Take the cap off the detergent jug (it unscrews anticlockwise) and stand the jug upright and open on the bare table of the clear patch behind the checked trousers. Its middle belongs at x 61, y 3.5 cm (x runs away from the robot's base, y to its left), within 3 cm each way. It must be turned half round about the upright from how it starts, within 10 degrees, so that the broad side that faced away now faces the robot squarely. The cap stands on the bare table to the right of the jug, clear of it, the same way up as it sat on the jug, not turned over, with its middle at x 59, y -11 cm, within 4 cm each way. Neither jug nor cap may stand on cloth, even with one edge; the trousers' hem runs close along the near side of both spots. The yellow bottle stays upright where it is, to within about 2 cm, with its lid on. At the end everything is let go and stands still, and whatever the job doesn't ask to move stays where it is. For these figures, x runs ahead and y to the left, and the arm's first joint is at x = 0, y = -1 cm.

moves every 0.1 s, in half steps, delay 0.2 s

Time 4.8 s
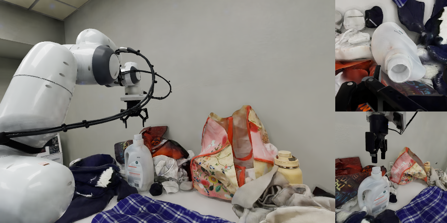C501 R454526497499600500401499485088e441465377

hold
hold
hold
hold
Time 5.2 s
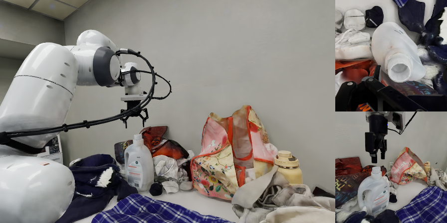C501 R454526497499600499401499485088e441466378

R507510520
R514520540
R513522542
R511536537
R508542527
R506540518
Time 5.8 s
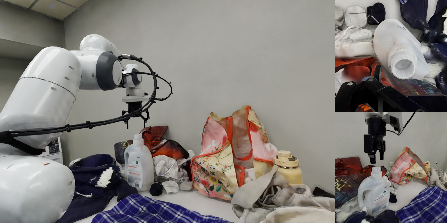C501 R455529500499600499401499485088e442469381

R505534515
R505522515
R503518514
R504518512
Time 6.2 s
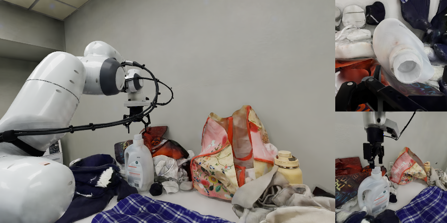C501 R456535502499600497401498485088e443472384

R503520510
R503524508
R502526505
R503522503
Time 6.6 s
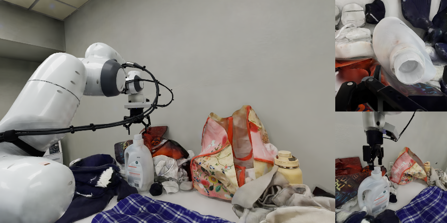C501 R456537503499600497401498485088e443473385

R504516502
R504510500
R504508500
R504508500
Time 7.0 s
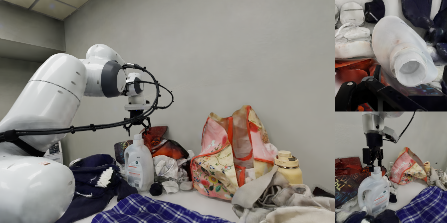C501 R456539503498600497401498485088e443473385

R503506497
R502502494
R501496492
R499492491
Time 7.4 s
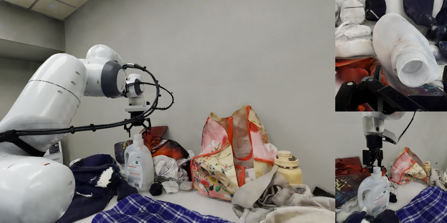C501 R456540505499600499401499485088e443473385

R498492495
R497496497
hold
R497504501
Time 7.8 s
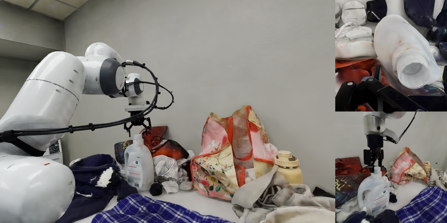C501 R456539503500600499401500485088e443472384

R498504504
R498502504
R498502504
R498500504
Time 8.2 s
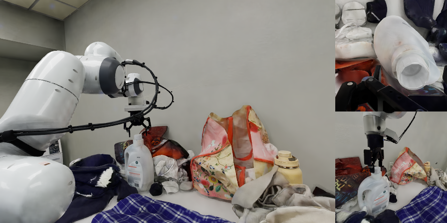C501 R456539503500600499401500485088e443471383

R498500504
R498500504
R498500504
R498500504
R498500504
R498500504
R498500504
R498500504
R498500504
R500500504500500500460
R500500504500500500460
R500500504500500500460
R501502503500500500460
R499500502500500500460
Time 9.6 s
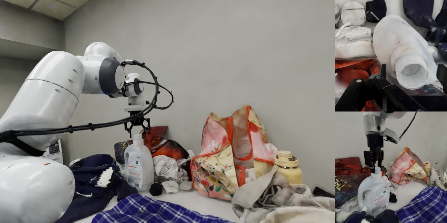C501 R456539503499600499401499485069e443471384

R500500500500500500460
R500500500498500499460
R500500500498500499460
R501500498498500499460
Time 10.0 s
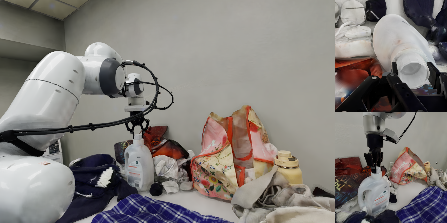C501 R456540504499600499401499485046e443472384

hold
hold
hold
hold
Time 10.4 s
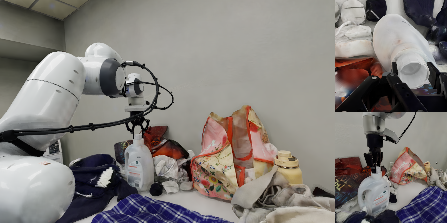C501 R456540504499600499401499485046e443472384

R501480498
R502460496
R497426490501510498490
R493392484503518499490
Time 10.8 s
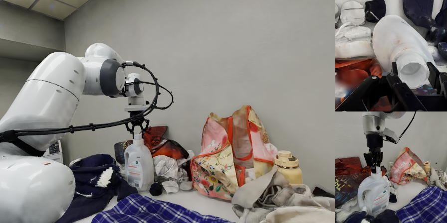C501 R456539503499600498401499485046e443472384

R492370473503534497490
R491360459505546498490
R494370441504554500490
R497384428504558500490
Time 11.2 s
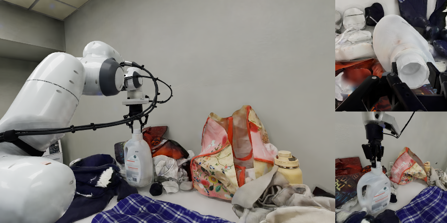C501 R455529502499600497400499494046e442471384

R504410417502560501490
R511434409502560501490
R519458406500560500490
R524472404500562500490
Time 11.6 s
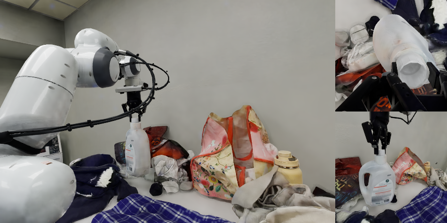C501 R455515495499600499402500522046e440466378

R531480409502562501490
R535486415504562500490
R539488421506560500490
R541490426506560500490
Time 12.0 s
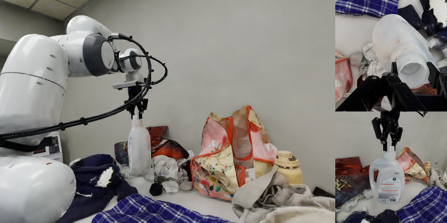C501 R460511485500600496413501549046e439460370

R542492431506560500490
R541492432507562499490
R539494438509562499490
R538494440509560499490
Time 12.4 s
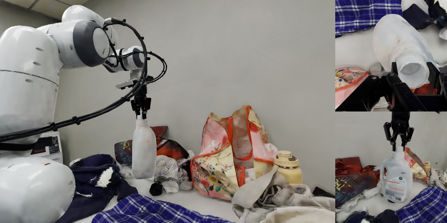C501 R467512476499600496431503573046e439457363

R536494444509560499490
R537494446509560499490
R538496449509560499490
R538496451509560499490
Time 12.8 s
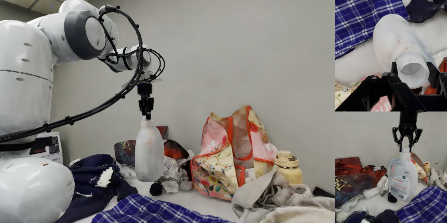C501 R474512470499600496456503590046e439454358

R537498452509560499490
R534498454509562499490
R534500455509562499490
R533500457509560499490
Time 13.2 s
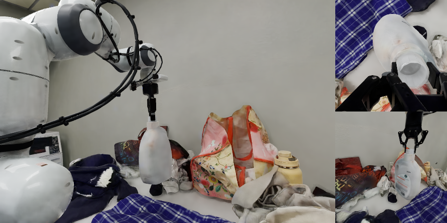C501 R482514464499600497484503599046e439453355

R530502458509560499490
R529502462509560499490
R529502466509560499490
R529502471509560499490
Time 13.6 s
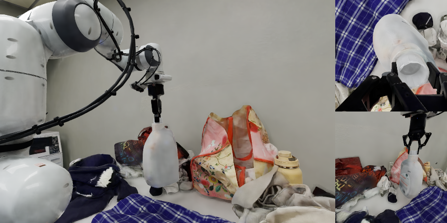C501 R488516460500600497513503599046e440452353

R531504476509560499490
R534506481509560499490
R535508488509562499490
R536510496506562500490
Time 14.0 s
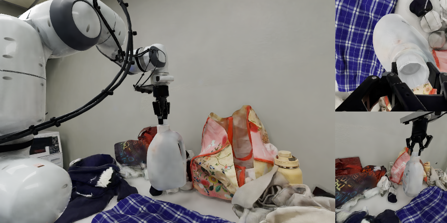C501 R494518457500600497541503591046e441452352

R535514504506560500490
R537516511506560500490
R536518517507560499490
R537518522509560499490
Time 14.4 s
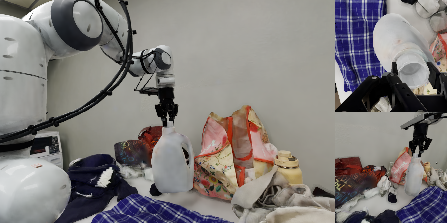C501 R500521455500600497566502575046e442453352

R533522524509560499490
R533524524509562499490
R529526525506558500490
R523524523506554500490
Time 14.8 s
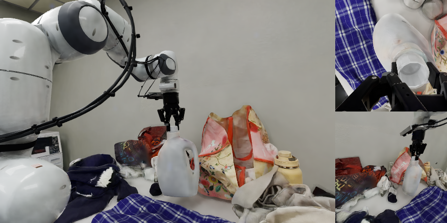C501 R505527457500600498585501552046e444454355

R518518520506544500490
R511512515508534501490
R507504514509524499490
R504502510509518499490
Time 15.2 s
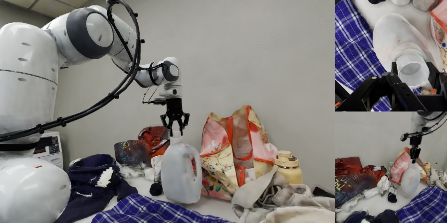C501 R508533459500600497595501530046e446456359

R501500507509516499490
R500504504508516501490
R499506502506514500490
R499504502506512500490
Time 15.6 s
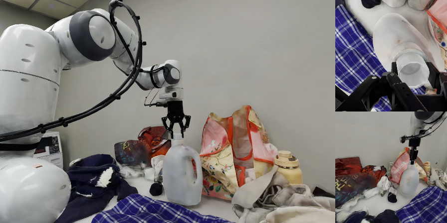C501 R509535461500600498597500522046e447457360

R498498499506508500490
R498494499508506501490
R496490498509506499490
R496488498509506499490
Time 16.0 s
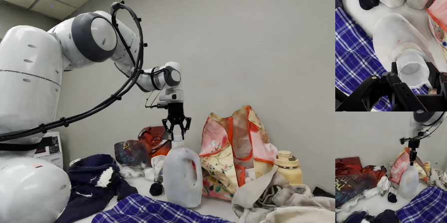C501 R509538461500600497598500519046e447457361

R496488498508504501490
R494488493506504500490
R493488491
R494490489
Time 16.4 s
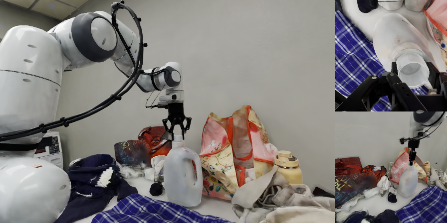C501 R509537462500600499598500517046e447457361

R494494493
R497498497
hold
R500504504
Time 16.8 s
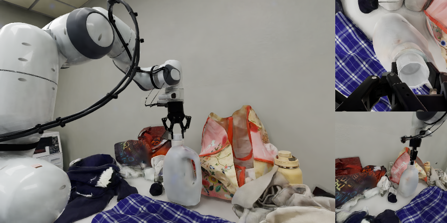C501 R509536460500600501599500516046e446456359

R500504504
R502502505
R503500503
R505500504
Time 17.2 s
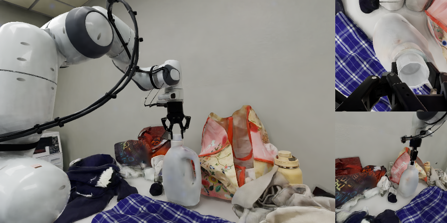C501 R508536460500600501599500516046e446456358

R505500504
R505500504
R503500503
R503500503
R503510503
R503516503
R503520503
R501522503
R500524500
R499522497
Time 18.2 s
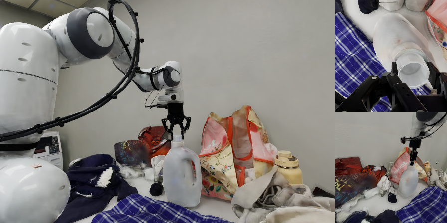C501 R509538461500600501599500516046e447456359

R498522495
R497518492
R497518492
R497518492
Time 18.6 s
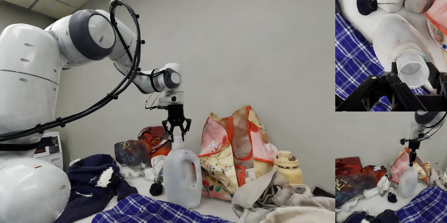C501 R509539462500600501599499516046e447456360

R497518492
R497518490
R497518490
R497518490
R497518490
R498516488
R498516488
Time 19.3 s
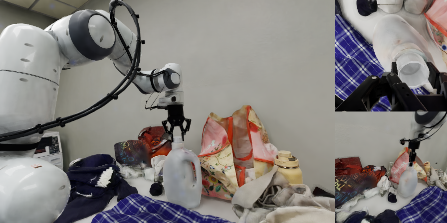C501 R509539462501600502599499516046e447456360

R498516488
R498516488497478501490
R499516487497456501490
R499516487497412501490
R500514485497380501490
R502514484496358500490
R501514483496348500490
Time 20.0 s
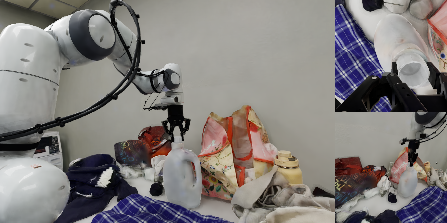C501 R508539463500600502591499540046e447456359

R502514484496342498490
R503512482496340498490
R503498482494382498490
R503482482494424498490
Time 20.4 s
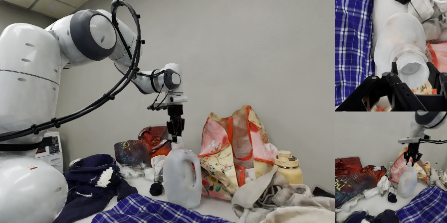C501 R508539463499600503540498591046e448456359

R502462484494444498490
R502444484495446496490
R502430484494442498490
R504426484494440498490
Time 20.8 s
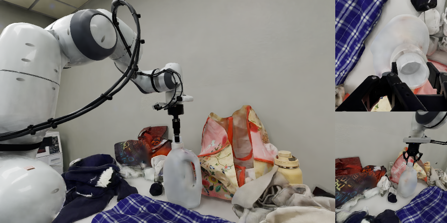C501 R508538463498600503500497600046e448456358

R503442486494456498490
R505464489493472497490
R504480491492484499490
R504488491492490499490
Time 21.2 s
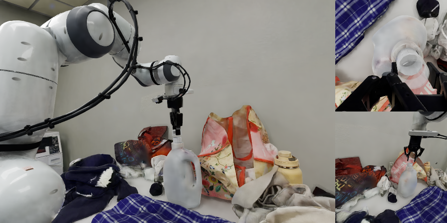C501 R508530462498600503477496597046e447455357

R504488491492492499490
R506488492494492498490
R506488496494494498490
R504492500
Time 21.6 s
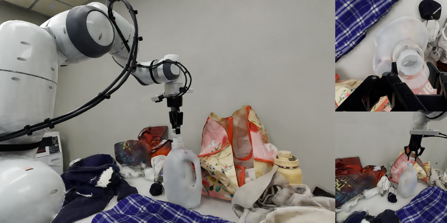C501 R508529461499600502474498596046e447455357

R504498502
R503502503
R503504503
R501504503
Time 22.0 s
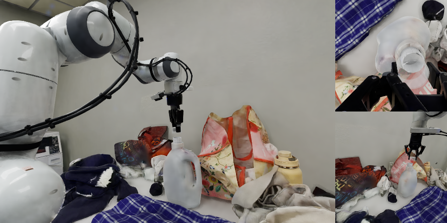C501 R509528461499600500472500596046e447455357

hold
hold
hold
hold
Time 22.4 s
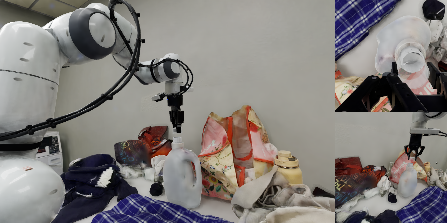C501 R509528461499600500471500596046e448456358

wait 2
R514500476503496499490
R532500455506492496490
R545502432510488496490
R554502416514486493490
R546504415514486493490
R538506414514486493490
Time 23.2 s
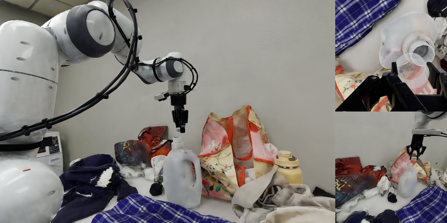C501 R515528457500600501468499595046e448455355

R533510414516484493490
R533512414518484494490
R520512435515488495490
R520520435517488496490
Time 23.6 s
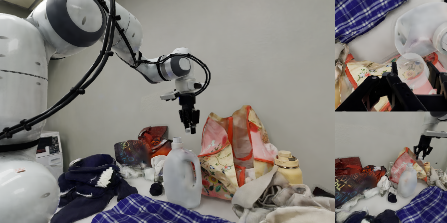C501 R524528445504600504460498592046e446452348

R521528437517486496490
R529536430519486495490
R519530443517490496490
R517542449516492498490
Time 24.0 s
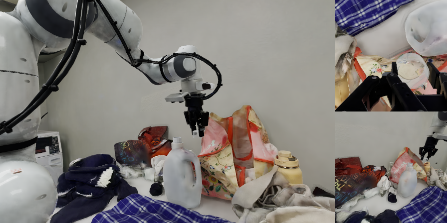C501 R531531436507599509453495588046e444451343

R514556456514492497490
R516570457515492495490
R509558467512494496490
R503566477512496498490
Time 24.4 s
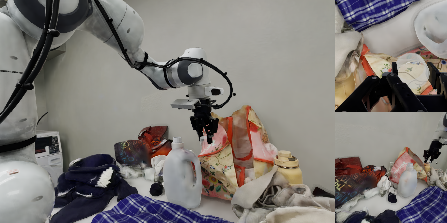C501 R536537428508599513449493586046e443450340

R498574488511500500490
R498588495509500499490
R499572497509502499490
R502578501506502500490
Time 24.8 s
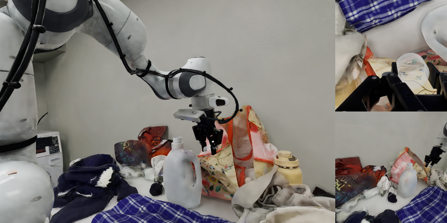C501 R538547425508599515446492584046e444450340

R504582502506502500490
R505592504507502499490
R504574502507502499490
R506578502507502499490
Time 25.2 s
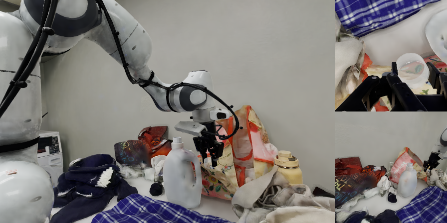C501 R538558425508599515446491584046e447451343

R505580504507502499490
R506590507507502499490
R505572504507504499490
R506576507506504500490
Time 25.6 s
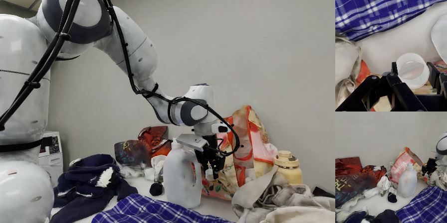C501 R539570426508598516446491584046e451453347

R507580509507502499490
R508588512507502499490
R507568509505502498490
R510574508505504498490
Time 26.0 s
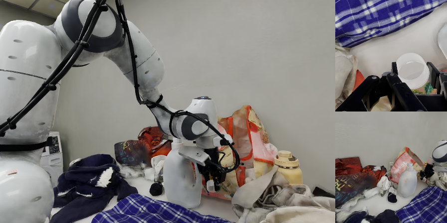C501 R539581427507598516446490584046e456457352

R513570510505504498490
R516568513505504498490
R517562511505502498490
R517554511505502498490
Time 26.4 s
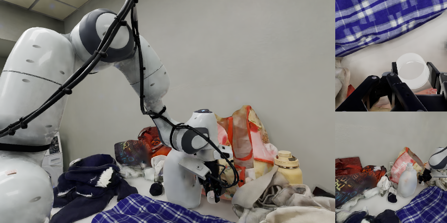C501 R539593428507598516446490584046e461461358

R516544509505504498490
R515534506505504498490
R513524505506504496490
R513520505506504496490
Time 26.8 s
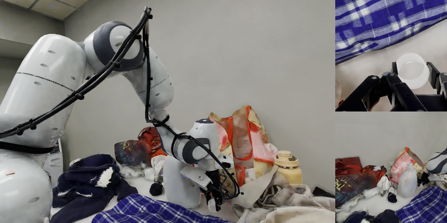C501 R540601429507599516446490584046e465465362

R512518503505504498490
R510518502505502498490
R510518502505502498490
R510516502505504498490
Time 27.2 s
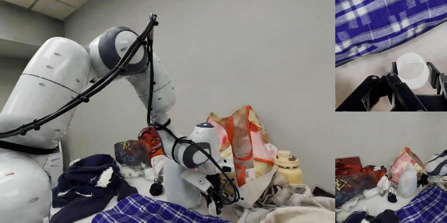C501 R541605430507598516446490584046e467467363

R511512500506504496490
R511506500506504496490
R509502499506504496490
R509500499503504497490
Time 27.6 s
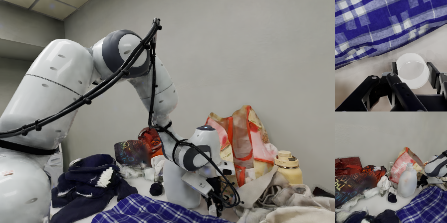C501 R541607430507598516446490584046e468468364

R507498499
R507498499
R505500498
R503500497
R502502496
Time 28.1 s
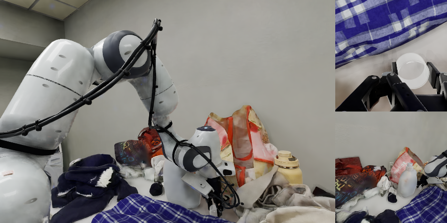C501 R542607430508598518447489584046e468468364

R500502496
R498500495
R497500497
R496500498
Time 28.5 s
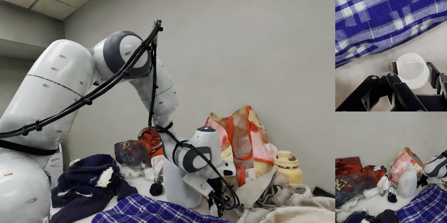C501 R542607430508598518447489584046e468468364

R496500498
R496498498
R496498498
R496498498
R496498498
